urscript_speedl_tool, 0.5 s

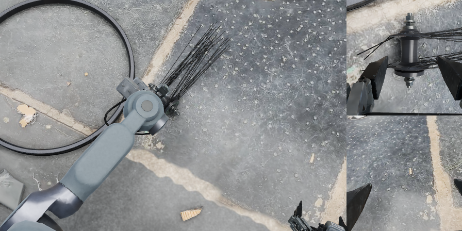R 367 1094 121, 29 56 77, 93 4 -38, 101. L -49 1221 468, 7 89 45, 68 -38 63, 61. Camera 1333, 0 95 32, 100 0 0

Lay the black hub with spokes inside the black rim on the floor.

speedl(in_tool([0.000, 0.000, 0.000, 0.00, 0.00, 0.00]), a=5) # right
rq_move(0) # right
speedl(in_tool([-0.025, 0.000, 0.097, 0.00, 0.00, 0.06]), a=5) # left
rq_move(98) # left
